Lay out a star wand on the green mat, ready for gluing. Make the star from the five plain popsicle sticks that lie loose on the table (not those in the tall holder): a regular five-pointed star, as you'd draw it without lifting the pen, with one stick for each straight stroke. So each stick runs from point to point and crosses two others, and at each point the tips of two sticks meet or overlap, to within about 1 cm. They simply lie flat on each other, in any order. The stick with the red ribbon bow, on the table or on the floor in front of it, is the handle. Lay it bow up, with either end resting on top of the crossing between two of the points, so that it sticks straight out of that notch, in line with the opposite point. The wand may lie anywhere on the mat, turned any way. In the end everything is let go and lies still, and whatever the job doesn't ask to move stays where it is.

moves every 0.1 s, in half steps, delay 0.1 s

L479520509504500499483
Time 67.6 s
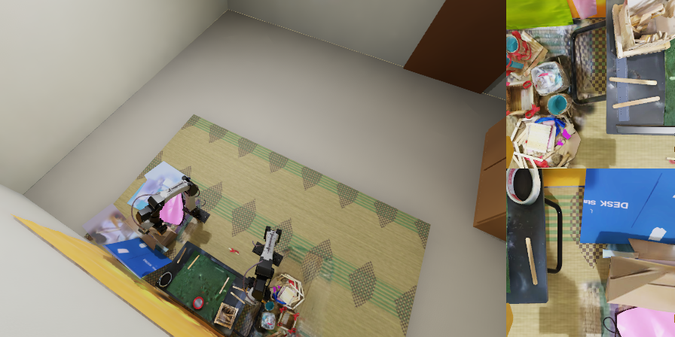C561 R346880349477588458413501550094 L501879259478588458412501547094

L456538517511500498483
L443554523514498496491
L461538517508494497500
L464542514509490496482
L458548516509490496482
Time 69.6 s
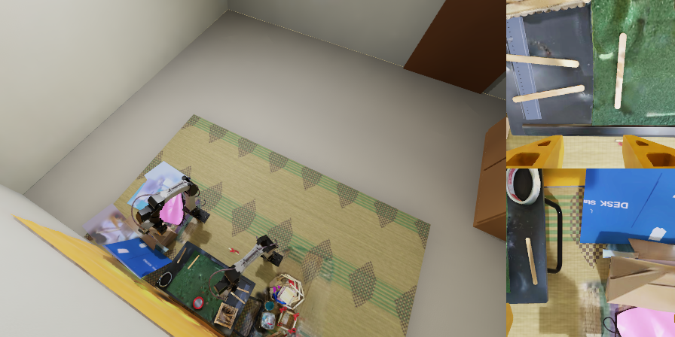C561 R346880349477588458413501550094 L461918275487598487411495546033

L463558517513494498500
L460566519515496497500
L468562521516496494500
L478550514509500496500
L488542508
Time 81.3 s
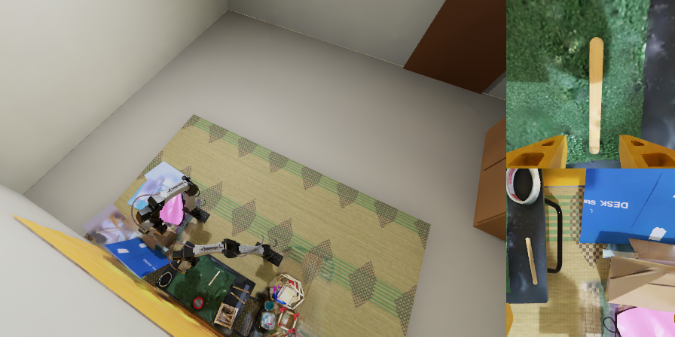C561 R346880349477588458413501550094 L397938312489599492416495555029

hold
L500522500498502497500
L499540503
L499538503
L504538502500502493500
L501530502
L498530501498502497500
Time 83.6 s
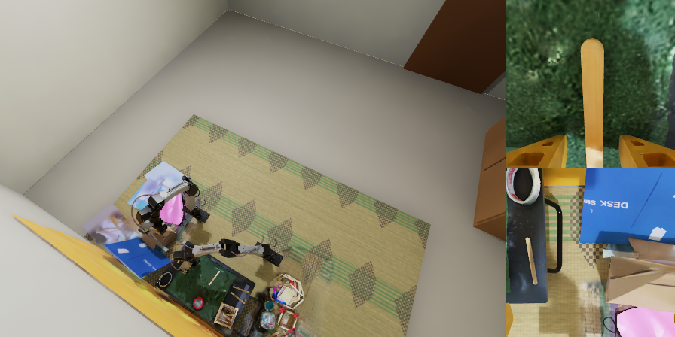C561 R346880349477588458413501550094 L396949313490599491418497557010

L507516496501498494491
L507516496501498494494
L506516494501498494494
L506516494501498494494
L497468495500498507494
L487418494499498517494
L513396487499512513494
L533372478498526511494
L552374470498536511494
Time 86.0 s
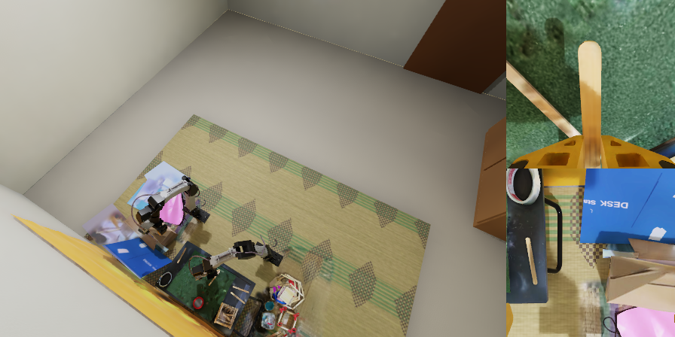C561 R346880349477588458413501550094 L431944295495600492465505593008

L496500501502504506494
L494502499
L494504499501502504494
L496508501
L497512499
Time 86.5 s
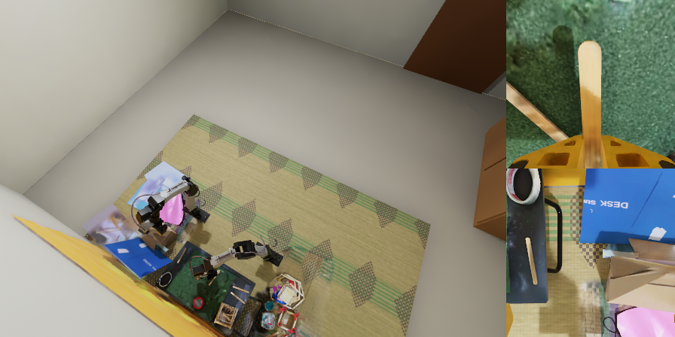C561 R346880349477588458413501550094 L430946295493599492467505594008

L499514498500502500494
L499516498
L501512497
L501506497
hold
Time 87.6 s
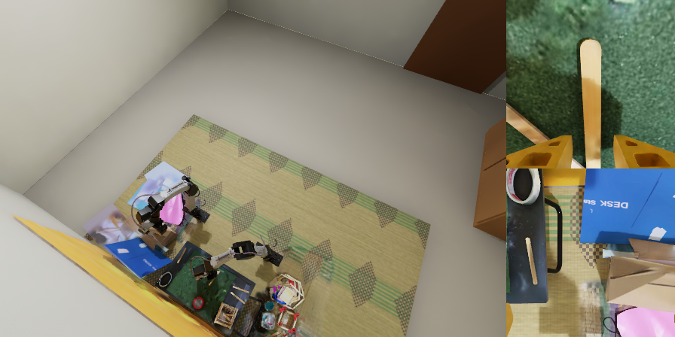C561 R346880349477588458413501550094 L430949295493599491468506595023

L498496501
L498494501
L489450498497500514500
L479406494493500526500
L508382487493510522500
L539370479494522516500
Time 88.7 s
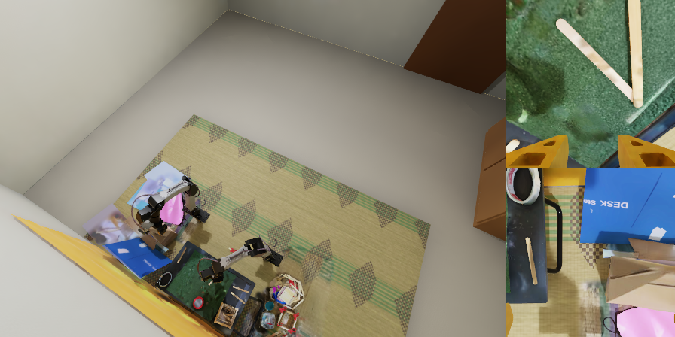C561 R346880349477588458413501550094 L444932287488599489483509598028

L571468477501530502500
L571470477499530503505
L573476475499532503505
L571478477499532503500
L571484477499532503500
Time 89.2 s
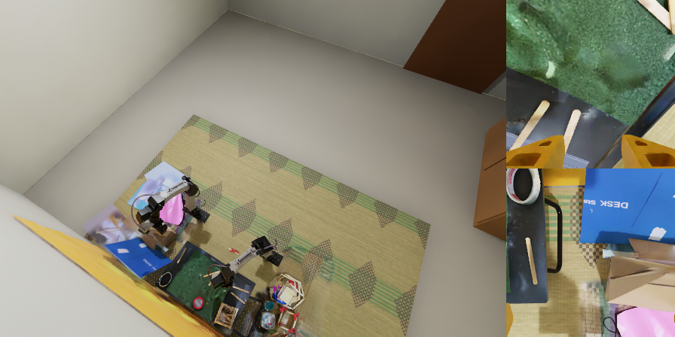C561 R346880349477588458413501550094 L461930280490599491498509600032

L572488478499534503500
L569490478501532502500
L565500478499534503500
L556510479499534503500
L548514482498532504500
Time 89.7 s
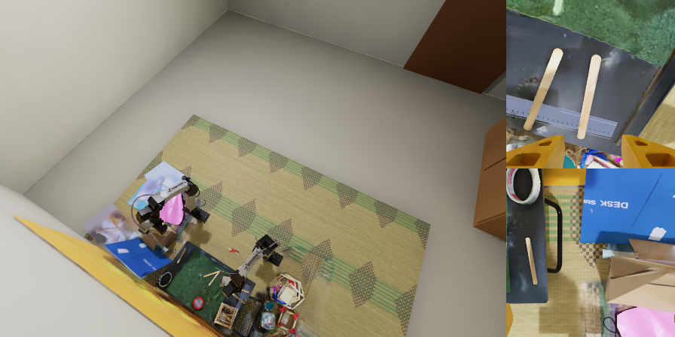C561 R346880349477588458413501550094 L476933274493600494515507599032

L527504487497524507500
L510506493497520507500
L496508498497514507500
L493512500497510507500
L496514501499506506500
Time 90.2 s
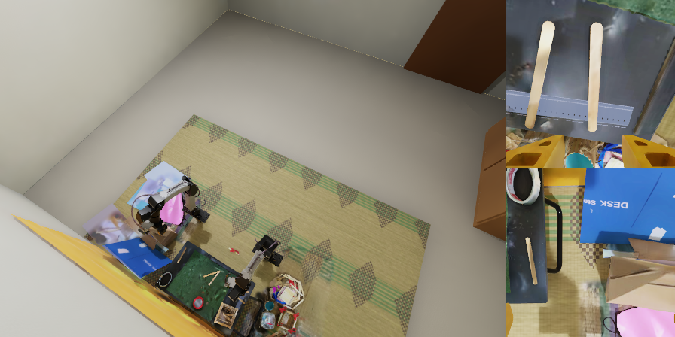C561 R346880349477588458413501550094 L480938271492599493526509596032

L497514502
L497514502501504502500
L497514502
L496514501
L497512502
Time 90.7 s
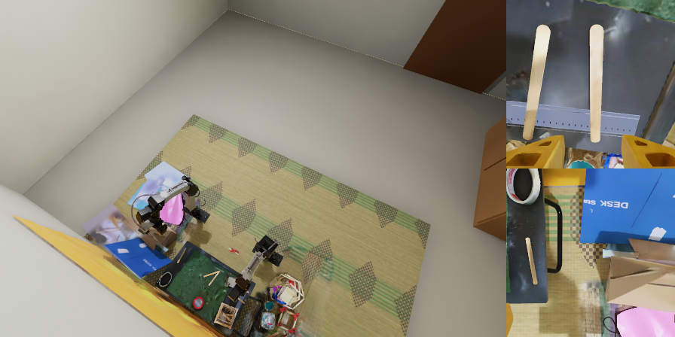C561 R346880349477588458413501550094 L480941271492599492529510595032

L497508502
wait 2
L498496501
L498496501
L497496502
L497496502
L497496502
L497498502
L497496502
L497496502
L497496502
L498496501
L498496501
L497496502
L497496502
L497496502
L497496502
L497496502
L497498502
L497496502
L498498501
hold
L498498501
L497496502
L494516502498502501500
L494534502
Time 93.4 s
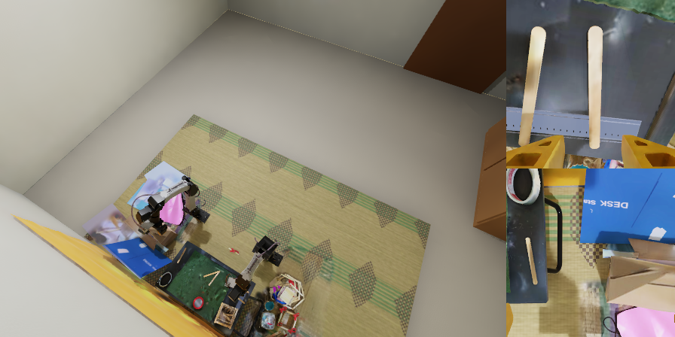C561 R346880349477588458413501550094 L480943271491599492529510595032

L498532504
L500534507
L498532504
L496532505
L499530506
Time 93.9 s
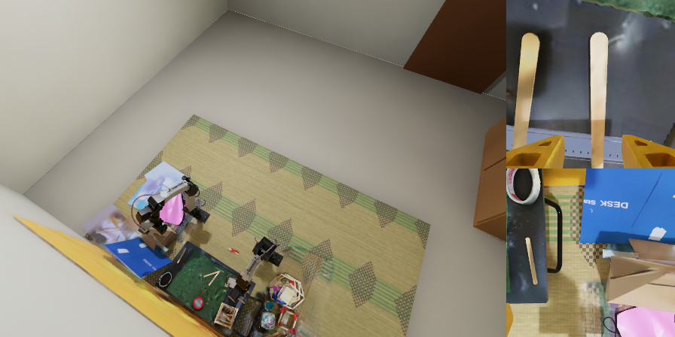C561 R346880349477588458413501550094 L479949271491599491529511595032

L498520504
L498518504
L497520502
L498522501
L499524503
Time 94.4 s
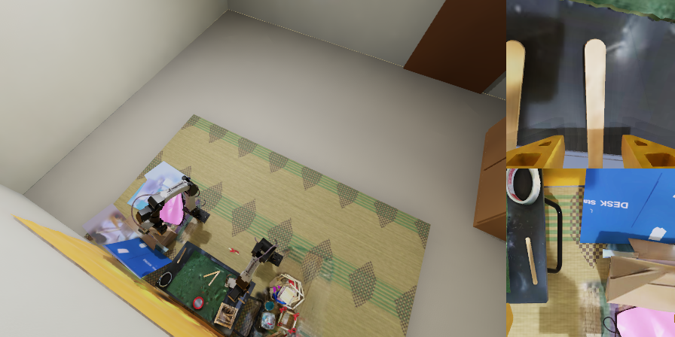C561 R346880349477588458413501550094 L479953271491599491530511595032

L499516503
L499510503
L499508503
L499508503
L499506503
L499506503
L499506503
L499506503
L499506503
L499506503501500497468
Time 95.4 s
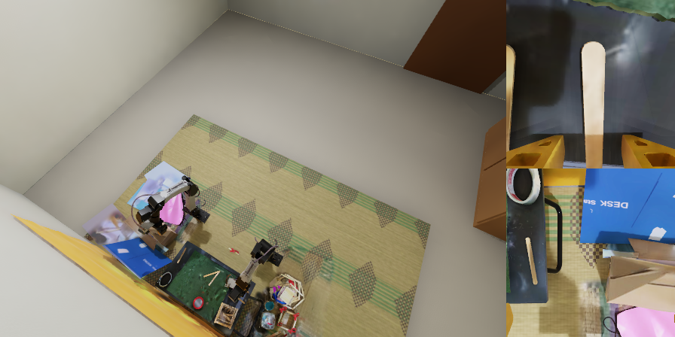C561 R346880349477588458413501550094 L479954271491599491530511595032

L499508503501500497468
L501508504501500497489
L501508504502500496494
L501508504502500496494
L501506504502498496494
L492468491490498507494
L481430479480498516494
L458400495483498514494
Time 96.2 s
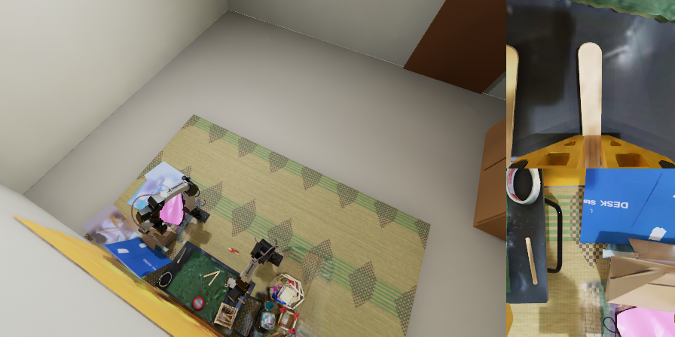C561 R346880349477588458413501550094 L478952270489599488529514594008

L437388513491496508494
L416410518496494505494
L410428510494490506494
L417448512498486501494
L419466516502486499494
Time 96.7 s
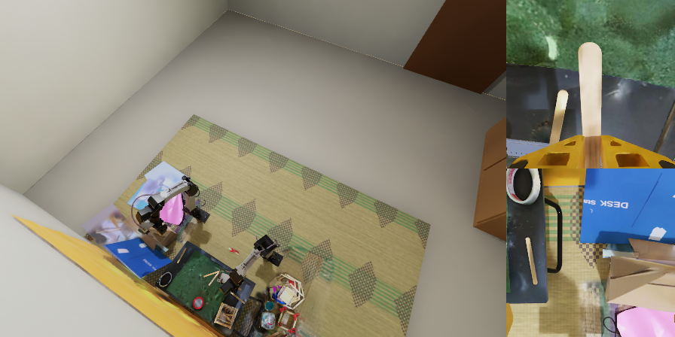C561 R346880349477588458413501550094 L464936276487598489532515593008

L416472515502486499494
L415472516500486500494
L413478517500486500494
L411482518500486500494
L414486519502486499494
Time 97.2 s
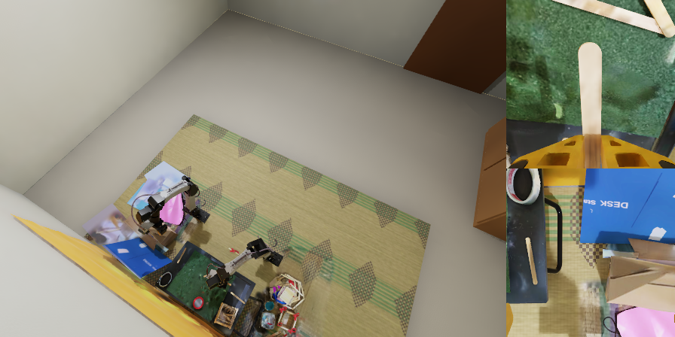C561 R346880349477588458413501550094 L448934282490599492530510595008

L415500516502486499494
L413512515500488500494
L422518513502488499494
L447528507499492498494
L467532498496494501494
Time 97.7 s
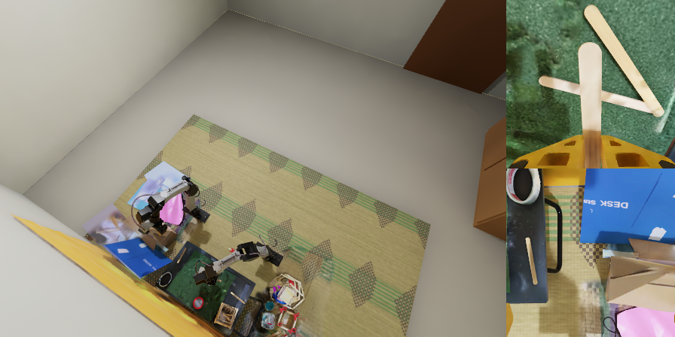C561 R346880349477588458413501550094 L433938287493600495528507596008

L481532493494498502494
L489524495
L499530498497498495494
L501532497497500495494
L501532497497500495494
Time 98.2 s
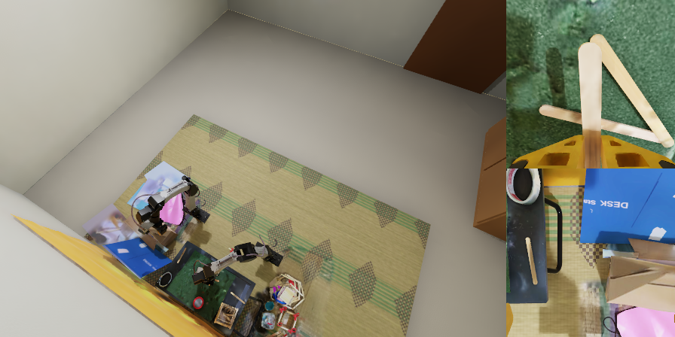C561 R346880349477588458413501550094 L430943286490599494528509596008

L502530499497500495494
L502528499497500495494
L500528500496500493494
L500530500496502493494
L502524499495502496494
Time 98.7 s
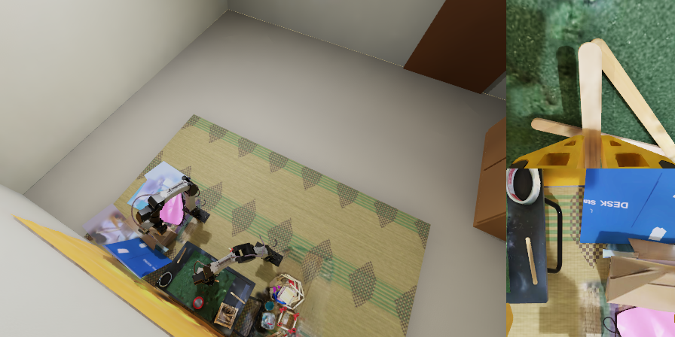C561 R346880349477588458413501550094 L429946286491599493528509596008

L503518498
L503510498
L501506497
L501506497
L501506497
L501506497
L501506497
L501506497
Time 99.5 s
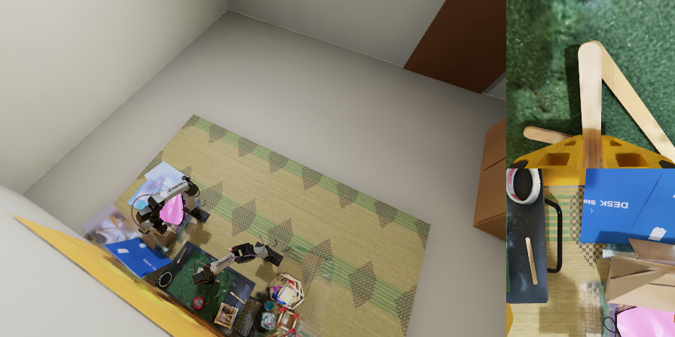C561 R346880349477588458413501550094 L430948286491599493528509595008

L501506497
L502506499
L500506500
L500504500
L500504500
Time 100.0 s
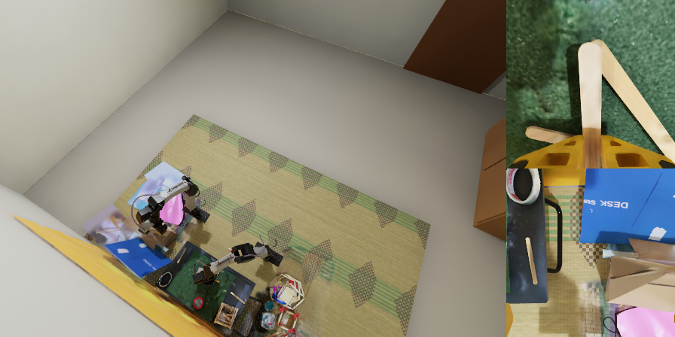C561 R346880349477588458413501550094 L430948286492599492529510595008

hold
hold
L500502500502500499517
L500502500502498499517
L498500501500500500512
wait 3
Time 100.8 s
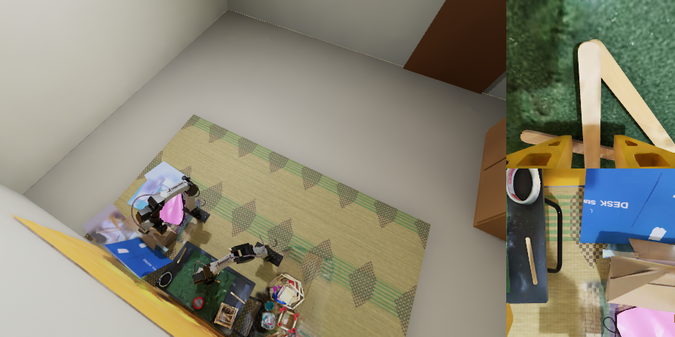C561 R346880349477588458413501550094 L430949286493599492529510595023

L491452497495498511500
L483408492491498523500
L515382480492504520500
L548362468494510516500
L566388458496512512507
L571424448497512509507
L576454456501514504500
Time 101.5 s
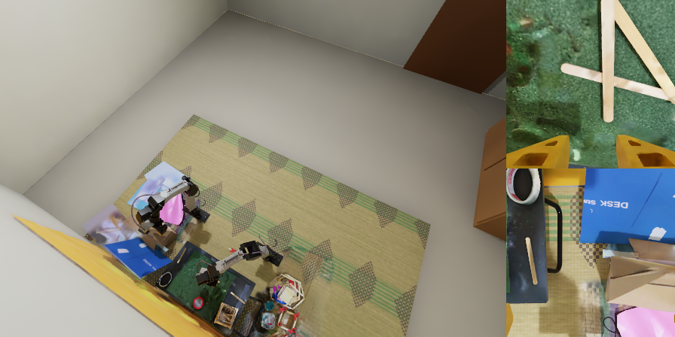C561 R346880349477588458413501550094 L438931280486598488532516594029

L562472478503514501500
L559472477502514503500
L564472474502514503500
L579472467502514503500
L558472475502512503500
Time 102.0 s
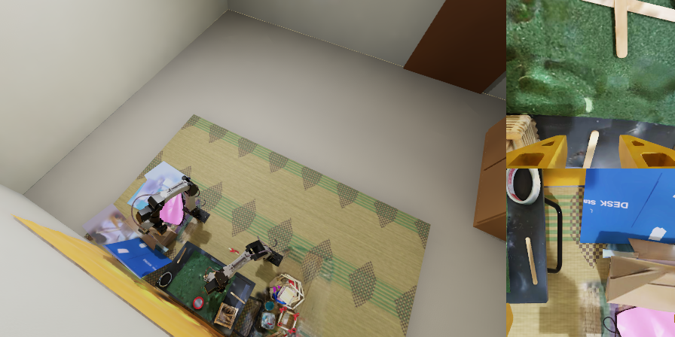C561 R346880349477588458413501550094 L452930272489599490538513592029

L558478478502514503500
L561482476502514503500
L577486468502514503500
L558482475501512504500
L555494478501514504500
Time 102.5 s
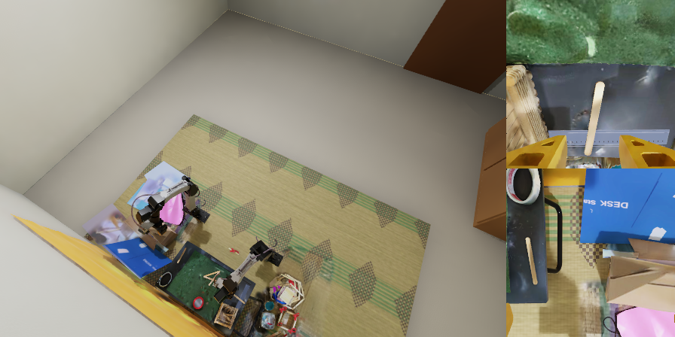C561 R346880349477588458413501550094 L466930265491599492543511590029

L553506479501514504500
L555512475501514504500
L543506478499512506500
L521510488499512506500
L506514494499510506500
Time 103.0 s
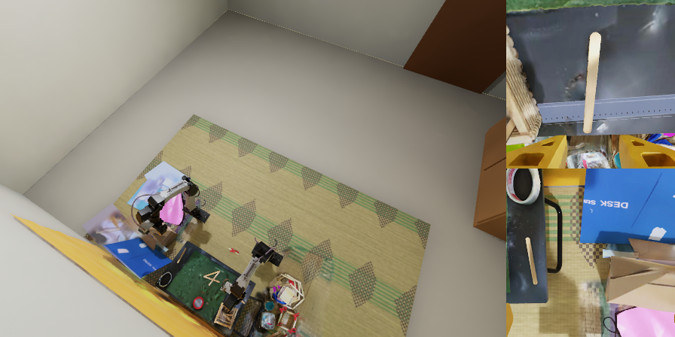C561 R346880349477588458413501550094 L475934260492600493549509587029

L500516500499508506500
L501518502499506503500
L502518503
L501516502
L501518502503502501500
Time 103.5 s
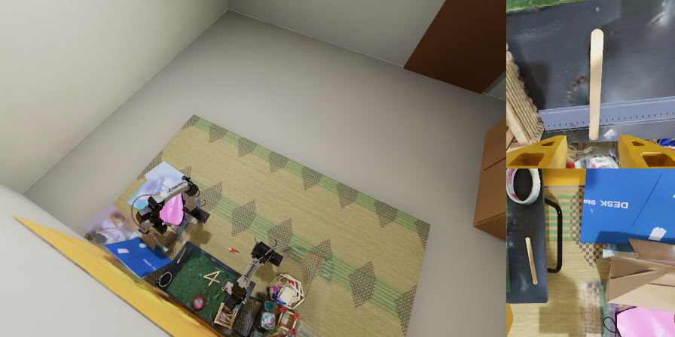C561 R346880349477588458413501550094 L475938260491599491552512584029

L501520502
L501520502502502499500
L502512503
L504506502
L504502502
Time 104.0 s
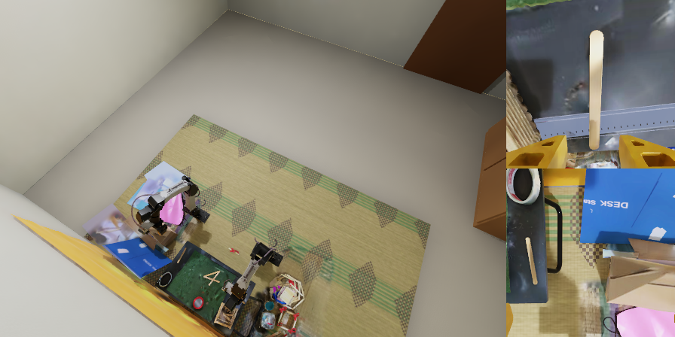C561 R346880349477588458413501550094 L475941259492599492553511584029

L503502501
L503502501
L503502501
L504502502
L503502501
hold
L501520502
L498536501500502500500
L503536505
L504534507
L499528503502504499500
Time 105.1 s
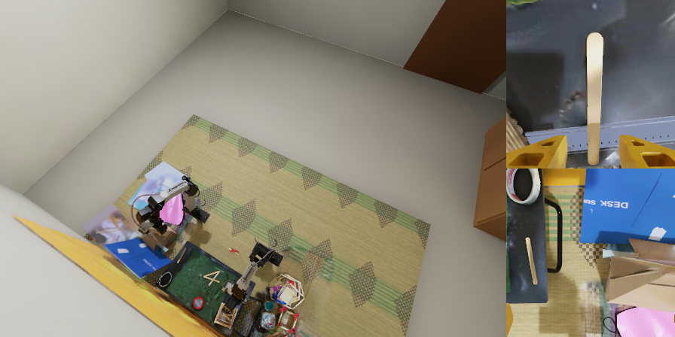C561 R346880349477588458413501550094 L475946259492599491554512584029

L499528503
L501526504
L502516506
L499514506
L498514504
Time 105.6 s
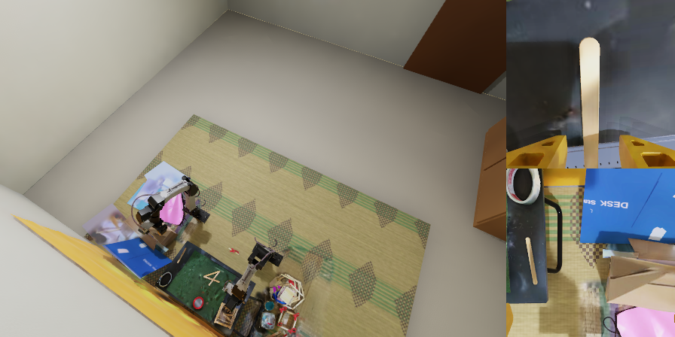C561 R346880349477588458413501550094 L475951259492599492555511583029

L498518504
L499520503
L499516503
L501508504
L501508504
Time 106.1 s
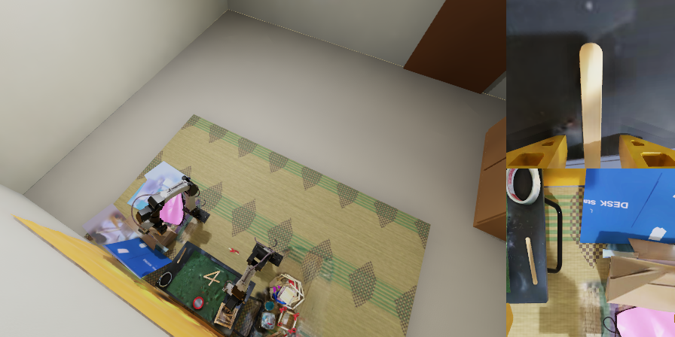C561 R346880349477588458413501550094 L474953259492599492555511583029

L501508504
L501508504
L501508504
L501508504
L501508504
L501508504
L501508504500500500471
L501508504500500500471
L504510509503500498491
L504510509503500498494
L504510509503500498494
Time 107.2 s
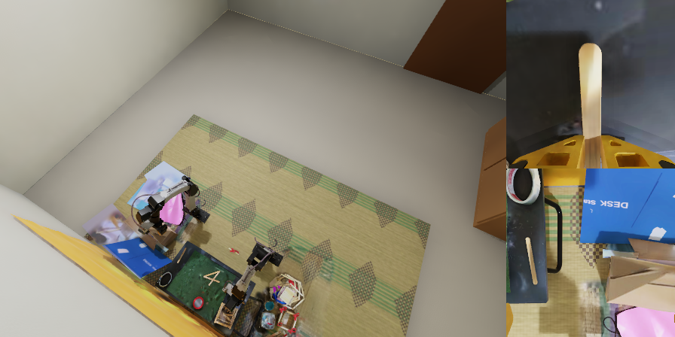C561 R346880349477588458413501550094 L474953258491599490555513583008

L504510509503500498494
L496464498493500507494
L487420487480500516494
L467392512483508514494
L448378542488514508494
L434406556495516503494
L426428547494512506494
L432442546496506505494
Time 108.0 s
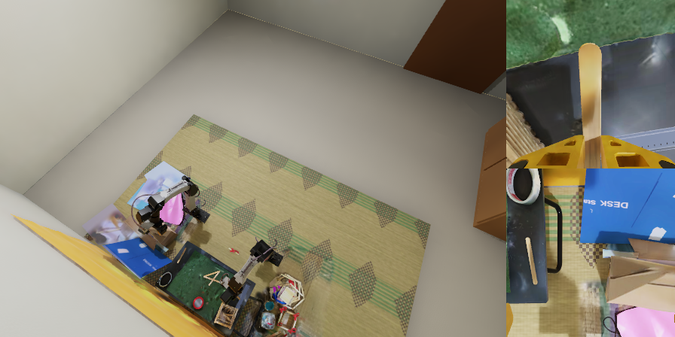C561 R346880349477588458413501550094 L464938269490599489565515574008

L450452526494500506494
L448460527494500506494
L445466537498500504494
L433468547499504503494
L449476532
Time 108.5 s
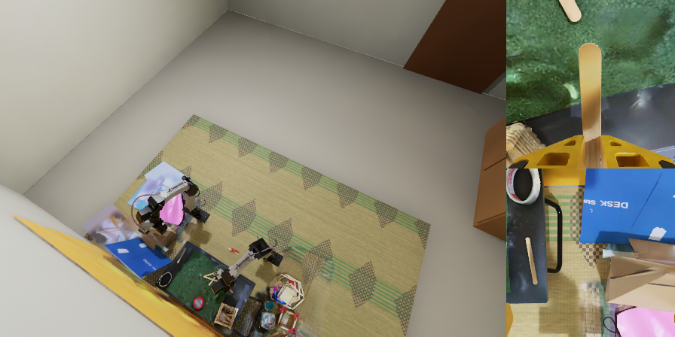C561 R346880349477588458413501550094 L455934277490599489571515569008

L449484532501500502494
L445486539503500501494
L431486551503504501494
L447486536
L449498532502500503494
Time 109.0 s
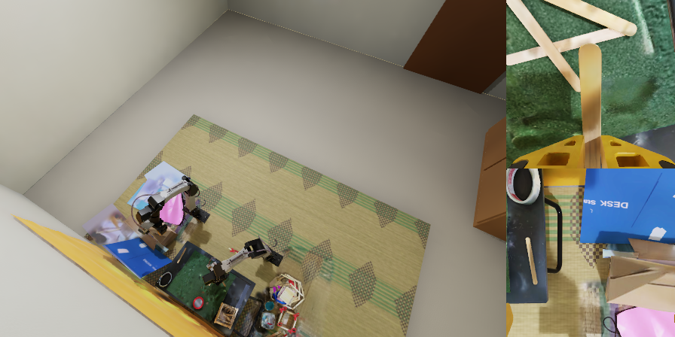C561 R346880349477588458413501550094 L444935287492599492576512565008

L446508534501502502494
L440516540503504501494
L452508529
L468512509501500504494
L475516495497498507494
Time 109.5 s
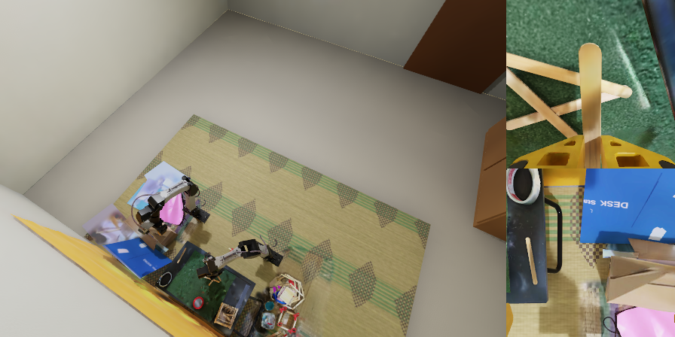C561 R346880349477588458413501550094 L437940294495600494579508561008

L479524494496500505494
L492520498
L502522503
L501522502
L501524502499500498494
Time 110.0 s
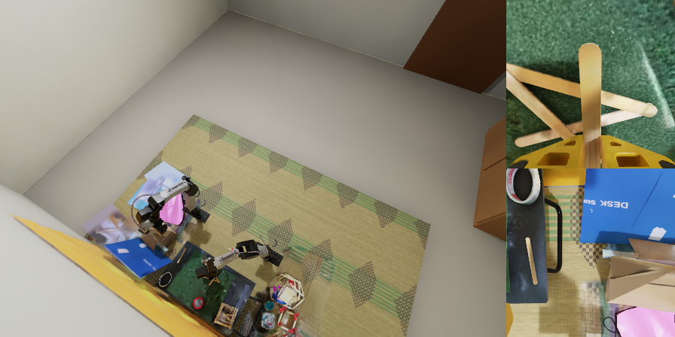C561 R346880349477588458413501550094 L434944292491599492579512561008

L502524503
L502520503499502496494
L501520502
L499520503
L499514503
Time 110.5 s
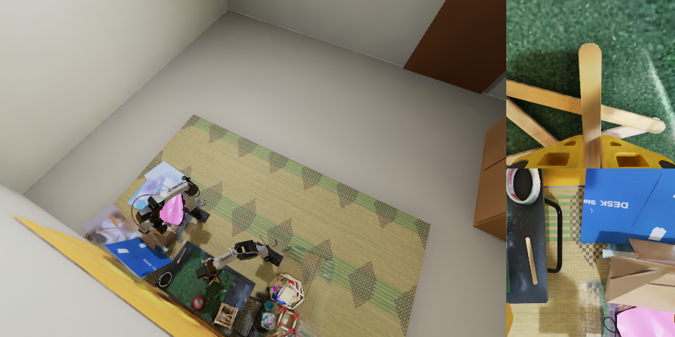C561 R346880349477588458413501550094 L434948292493599491579511560008

L502508503
L502504503
L501502502
L502502503
L502502503
L502502503
L502502503
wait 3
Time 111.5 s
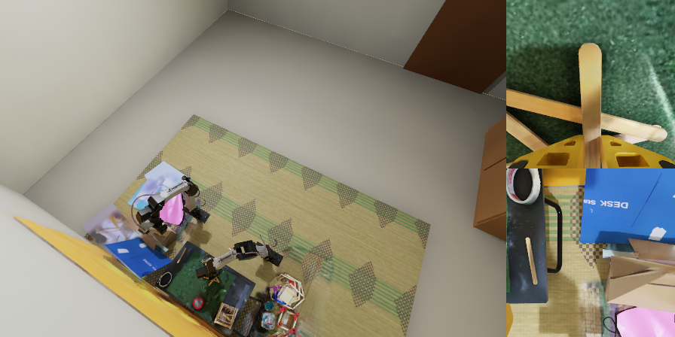C561 R346880349477588458413501550094 L434949293493599491579511560008

hold
hold
L500500500498500501517
L500500500498500501517
L500500500500500500512
L499496498
